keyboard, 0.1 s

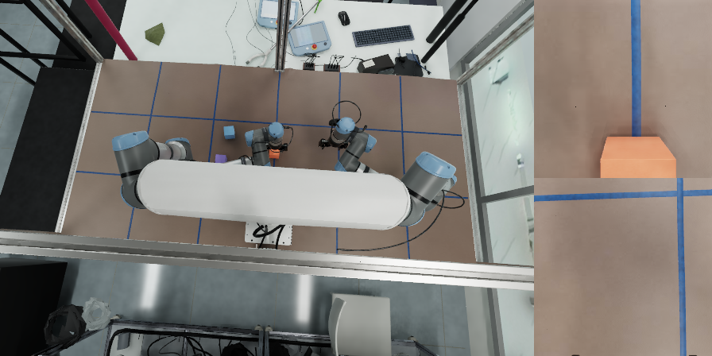R 360 1459 530, 0 100 0, 100 0 -8, 88. L 48 1563 552, 0 100 0, 100 0 -8, 87. Camera 1621, 0 97 24, 100 0 0

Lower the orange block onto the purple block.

-
